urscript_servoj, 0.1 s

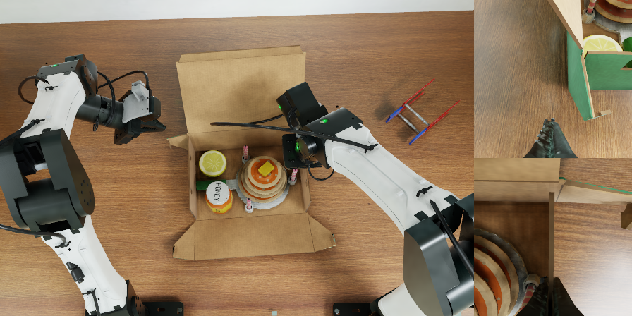R joints 27 98 69 -47 7 22, 329 -103 85, 26 0 -97, 6 -100 2, 2. L joints 12 124 95 -71 46 102, 394 209 93, 4 -74 -68, -100 -6 2, 0. Camera 17 12 867, 36 3 -93, 0 -100 -3
servoj([0.4664, 1.7118, 1.1992, -0.8116, 0.1147, 0.3913]) # right
rq_move(248) # right
servoj([0.2016, 2.1608, 1.6533, -1.2413, 0.8115, 1.7887]) # left
rq_move(255) # left

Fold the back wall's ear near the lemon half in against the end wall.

rq_move(255) # right
servoj([0.2005, 2.1756, 1.6572, -1.2397, 0.8188, 1.7799]) # left
